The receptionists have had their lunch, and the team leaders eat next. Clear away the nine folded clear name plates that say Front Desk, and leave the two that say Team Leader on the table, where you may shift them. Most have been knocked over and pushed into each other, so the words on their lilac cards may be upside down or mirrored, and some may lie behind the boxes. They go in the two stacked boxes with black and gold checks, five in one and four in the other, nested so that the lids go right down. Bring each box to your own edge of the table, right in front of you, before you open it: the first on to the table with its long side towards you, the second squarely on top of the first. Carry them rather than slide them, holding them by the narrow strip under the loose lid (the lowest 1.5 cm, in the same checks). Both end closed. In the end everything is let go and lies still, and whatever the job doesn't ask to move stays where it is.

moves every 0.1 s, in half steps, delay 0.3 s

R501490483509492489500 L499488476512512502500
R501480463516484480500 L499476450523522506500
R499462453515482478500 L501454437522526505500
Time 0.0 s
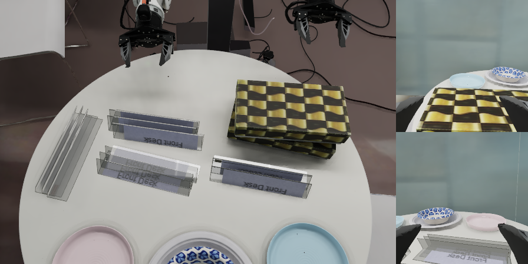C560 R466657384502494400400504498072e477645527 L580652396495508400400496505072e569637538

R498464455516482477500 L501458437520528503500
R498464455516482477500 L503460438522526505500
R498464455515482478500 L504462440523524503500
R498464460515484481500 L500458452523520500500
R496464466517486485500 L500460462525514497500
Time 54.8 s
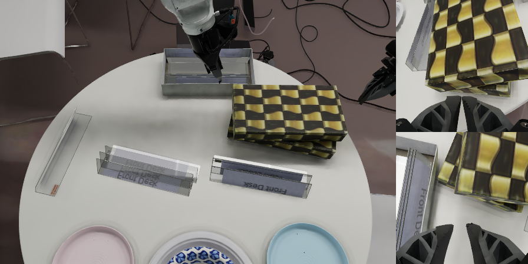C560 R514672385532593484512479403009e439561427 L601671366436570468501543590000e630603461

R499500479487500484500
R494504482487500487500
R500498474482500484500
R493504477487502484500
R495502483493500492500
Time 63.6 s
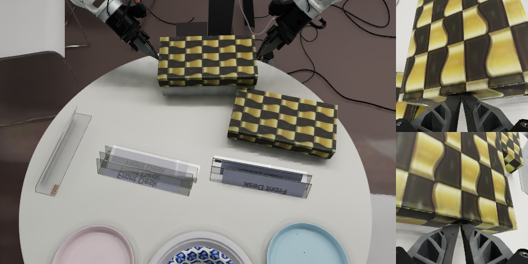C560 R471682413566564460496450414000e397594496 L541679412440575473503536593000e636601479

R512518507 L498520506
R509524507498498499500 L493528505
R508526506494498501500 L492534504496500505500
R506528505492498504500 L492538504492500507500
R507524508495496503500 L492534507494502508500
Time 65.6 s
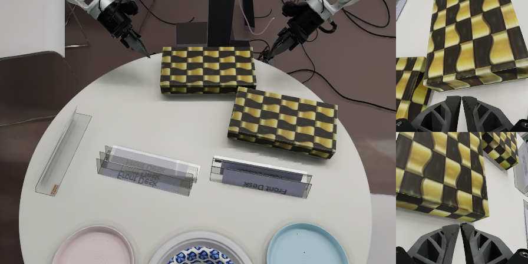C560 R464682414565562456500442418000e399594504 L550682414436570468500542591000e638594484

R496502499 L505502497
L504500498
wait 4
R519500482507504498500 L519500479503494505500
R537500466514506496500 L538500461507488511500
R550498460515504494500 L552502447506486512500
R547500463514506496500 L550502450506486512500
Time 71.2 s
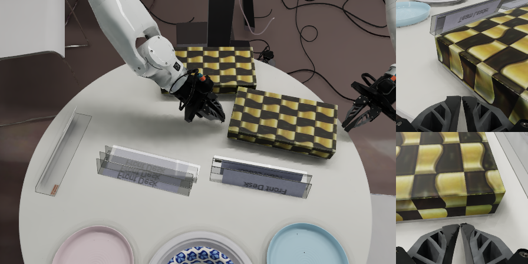C560 R519697368569568476467501406000e432598428 L599696361431548446439501579000e618622457

R516502490e508514499 L481504508
R510500490e504512501 L485500506
R511500493 L485500506
R508498496 L486500504
R508496499 L488500503
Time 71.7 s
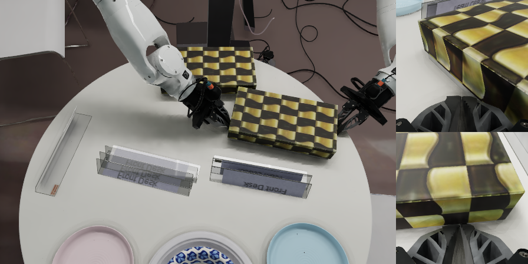C560 R523701367569568476466500406000e437603426 L595701362432549446438501579000e616624457

R508492499 L488496503
R508486499 L488492503
R508472499 L486478502
R508458499 L487464500
R508436496 L487442500
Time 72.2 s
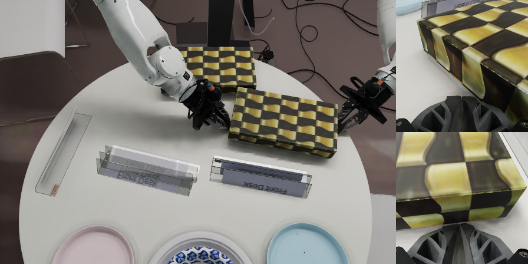C560 R523702366568569475466500406000e437603426 L595701363432549446438501578000e618623459

R510422497 L487428500
R508444496 L486452499
R507476498 L484482500
R507492501 L486498502
R509492502 L488498503
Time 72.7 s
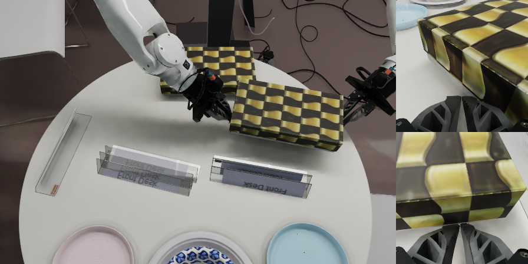C560 R523691366568569475466500406000e433597427 L595690363432550446438501578000e624618464

R509492502 L488498503
R507492501 L488498503
R507492501 L489498501
R507492501 L487496500
R507492501 L487496500
R507494501 L489496501
R507494501 L489496501
R507494501 L489496501
R507494501 L487496500
R506490502 L485494503500500503500
R503486505 L482490506
R497478510 L476482514
R492472514498496499500 L471476520500500503500
R484466518498494499500 L462466529500498503500
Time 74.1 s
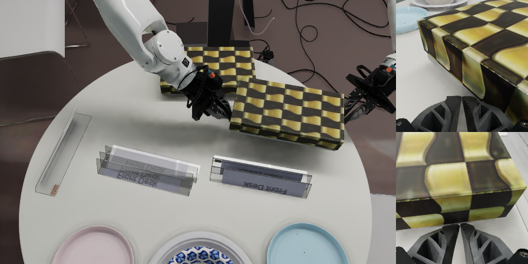C560 R523689366568569475466500406000e432595428 L595689363433550445437501578000e626617466

R478460521500494497500 L457462535
R472460526500494497500 L450460540499500502500
R471462530498492499500 L448462543499498502500
R465470534500492500500 L442470551500498503500
R461476536501494498500 L439478554500498503500
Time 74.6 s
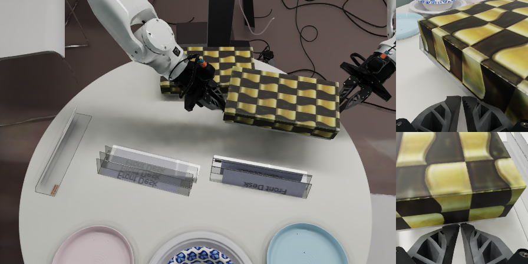C560 R518682370569568477468500405000e426591431 L589682368435550443435501576000e632610474

R459486539500494497500e458498540 L437488557
R458494540498494499500e459504542 L436496559500500503500
R460500540500494497500 L438500558500496503500
R460500540500494497500 L438502558
R458502540501494498500 L436502559502498501500
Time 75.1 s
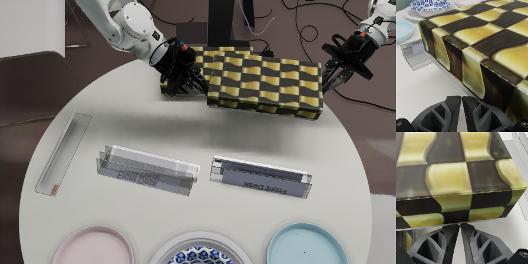C560 R506677378570568480473500404000e416587440 L578677380437549440431502573000e637600483

R459502542501494498500 L437502557
R458504540500494497500 L434502560500498503500
R459502542500492497500 L438500558
R459502542500492500500 L437500560500498503500
R460502540500494500500 L438500555
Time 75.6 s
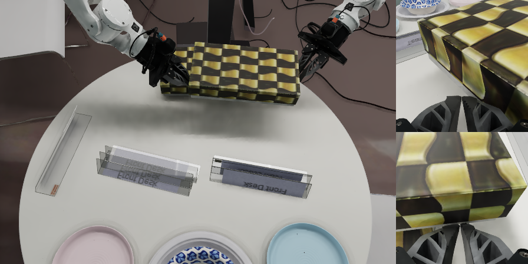C560 R494679388571568483477500403000e408587450 L566679392441550437428502569000e638596487

R459504542500494497500 L436500559500498503500
R461504543500494497500e480510548 L437500557500496503500
R459504542501494498500 L436500559
R460502540502494497500 L440500557502498504500
R469514532 L447510547
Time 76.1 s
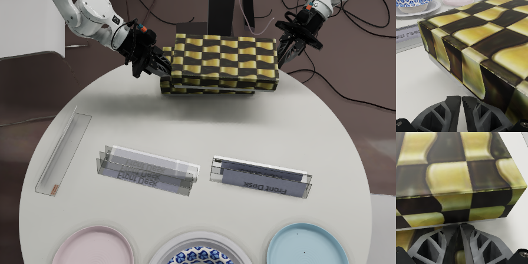C560 R482680397572568487483499402000e402587460 L553680405444550434425503566000e638596488

R476528527501496498500 L453520540502498504500e489546517
R491530521 L471522520e489540517
R503526512 L485518506
R511516509 L493510499
R508510509 L492504501
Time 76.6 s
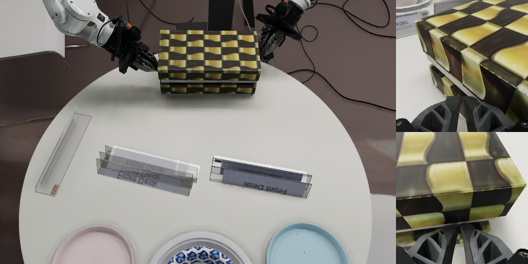C560 R472684404573568489486500401000e400588467 L543685416446551433423502563000e636603490

R505504507 L498500503
R502504504500500500500 L503498502500502500500
R496502505 L514498501
R489502504 L523496500500502497500
R480500502499500502500 L522488497501512493500
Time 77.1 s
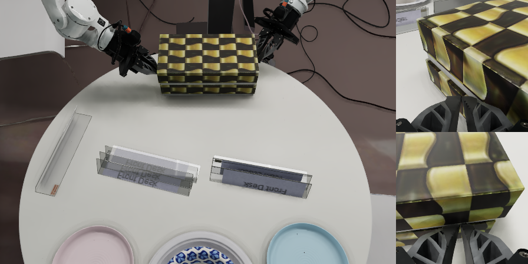C560 R472687404573568490486500401000e400589465 L543687416446550432423502563000e636606491

R472498500495500503500 L517482495502524488500
R473488504485500506500 L513474487501530486500
R481478511479498507500 L511470486501530486500
R489470514477498507500 L510468485501532486500
R488468511474498507500 L511470486501532486500
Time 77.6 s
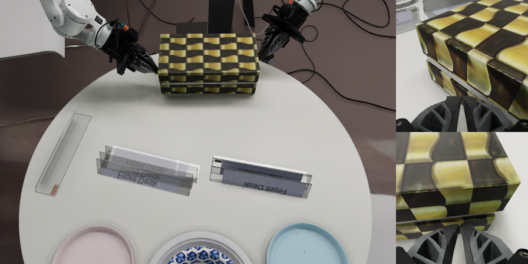C560 R470686405572568488488496401000e399589469 L546685417440554441432504573000e637599490

R490466510474498507500 L514470483500532484500
R490468510474498507500 L515472484501532483500
R488468511472498506500 L515470481501530483500
R488466511472496506500 L515470481500530484500
R488466511474498507500 L512470482500532487500
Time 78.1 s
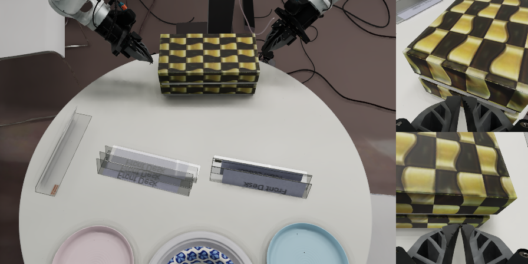C560 R467679409568569475492474404000e397588486 L546678416432563463459508591000e638593487

R490466510474498507500e508490557 L512470482501532486500
R490468513472498506500e510486554 L512470479500530484500
R488472516474496507500 L511468480501530486500
R491486511486500504500 L508482483499516492500
R496496502 L505492484
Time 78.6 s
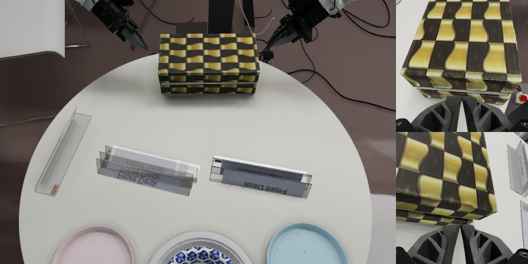C560 R465670412565565461498450413000e398588502 L548671415433573487490508599000e638597483

R496502499 L505500494
R493504499 L505500497
R493504499 L505500497
R493502499 L504500495
R496502499
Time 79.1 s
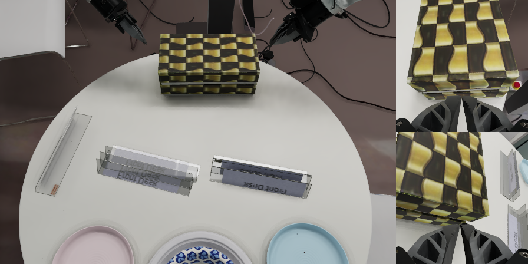C560 R464667413565563456500442418000e399587508 L549668413436576494501509600000e636600479

hold
hold
hold
hold
R513526500 L490526500
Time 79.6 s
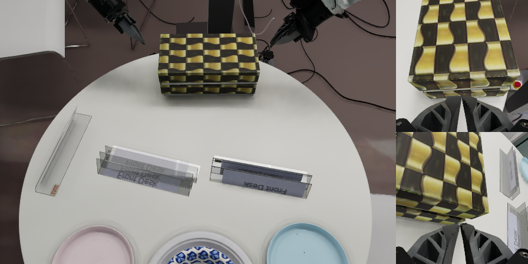C560 R463667413564563456500442418000e399587507 L549668413436576493500509600000e636601479

R526552500500498500500 L479552501
R532554505 L473554509503498502500
R529544502 L474542507
R526524503 L476524504
R525510504 L478510505
R523500503 L480502502
R523498503 L480500502
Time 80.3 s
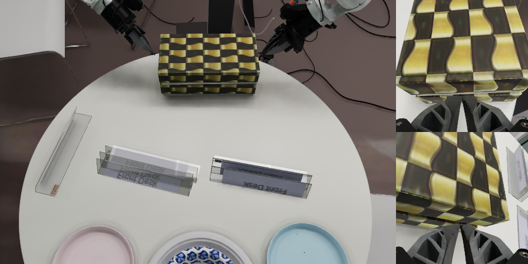C560 R469677412564563456500442418000e397588499 L544677412436576492499509600000e634606477

R515498504 L486498504
R512498504 L491498505
R512496504 L491496505
R512496504 L491496505
R512486504 L491486505
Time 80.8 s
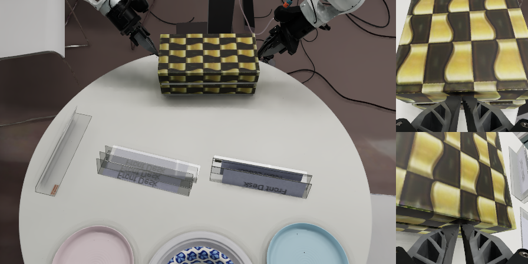C560 R472678412563563455500442418000e397588496 L542678412436577492498509600000e633609476

R512476504 L491476505
R512450502 L492454504
R511432499 L493438505
R512420497e507488539 L492426504
R511416499e507486536 L492420504
R512446502 L492448504
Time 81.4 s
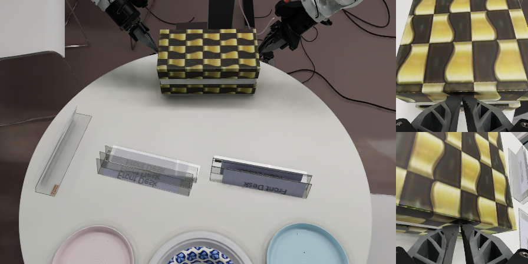C560 R471673413563564456500444417000e397588500 L542672412436577492498509600000e634607476

R512478502 L492480504e499506502
R512494504 L494496508e496510502
R512494504 L492498507
R510494503 L491498508
R510494503 L491498508
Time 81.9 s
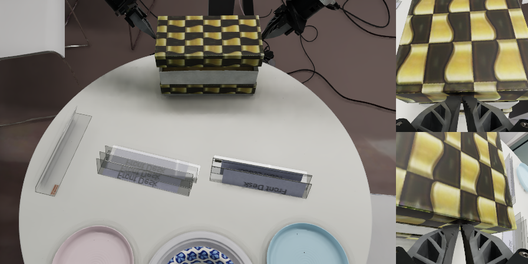C560 R472661412563564455500443418000e399586507 L542661412436577492498509600000e635603476

R509494505 L492496507
R509494505 L492496507
R512494504 L493496505
R512494504 L493496505
R512494504 L493496505
R512494504 L493496505
R512494504 L493496505
R512494504 L493496505
R512494504 L493496505
R512494504 L493496505
R510492497 L493494499
R508488493 L492490494
R505480478 L489482478
R505474465 L486476466
R501472450 L484476449
R500474442 L483478441500504503500
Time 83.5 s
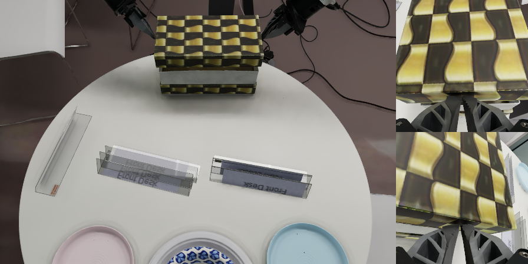C560 R471661411563564456500443418000e398586506 L541660411436577492499509600000e634605475

R499482438 L481486437
R497490436 L480494435
R499494438500498497500 L480498435
R500492436 L481496434
R500494436 L483498435502502501500
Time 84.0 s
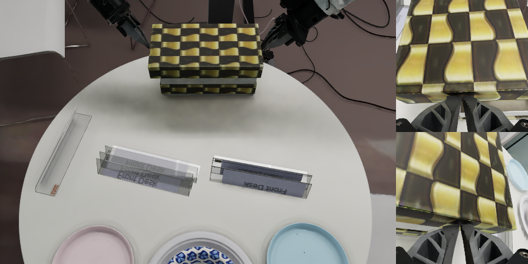C560 R469657397563564455500443418000e397587495 L539656396436577493500509600000e628611463

R499498438498498499500 L481502437
R499508440 L482514439502504501500
R500516442498500499500 L482524442
R500536454 L483538454
R503550467 L486550463
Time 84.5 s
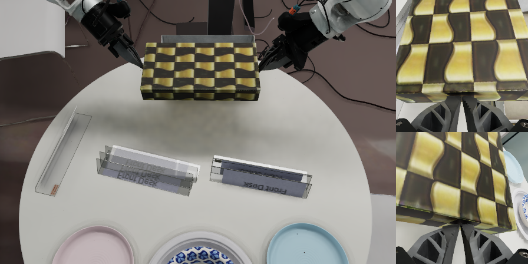C560 R466658381563564455499443418000e397587480 L536657379436577493501509600000e618613450

R507560482 L489560478500502503500
R507564491501500498500e511528470 L490564487
R510568500e510532477 L491570498
R510566500 L492570504503502502500
R512564502 L493570505
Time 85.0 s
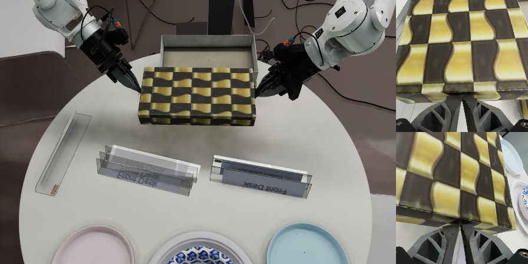C560 R464669371562563454498443418000e400589468 L534669368436577494502510599000e610616443

R510566503 L492572504
R509566505 L492568504
R509562505 L492564507502502501500
R510544503 L492546507
R510528503 L493532505
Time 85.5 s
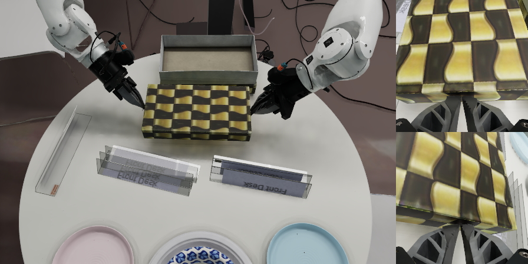C560 R464686371562563454497443418000e402596462 L534686368436577495503509600000e605621442

R510514500 L492518504
R510508500 L492512504
R503502500498502499500 L498506503
R497500500499502502500 L502504501500500500500
R485494503 L512498502
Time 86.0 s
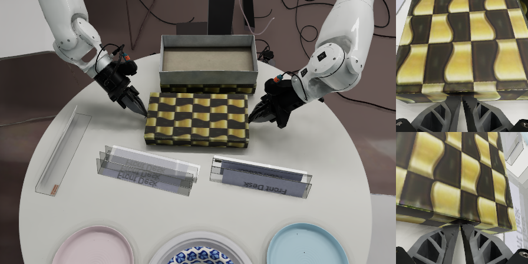C560 R464695372562564454497443418000e405600458 L534695368436577495503509600000e601624442

R473490502 L524492501
R454454500 L542458502
R443424498498500499500 L550426504
R463440491 L533446501
R486478492 L510484500
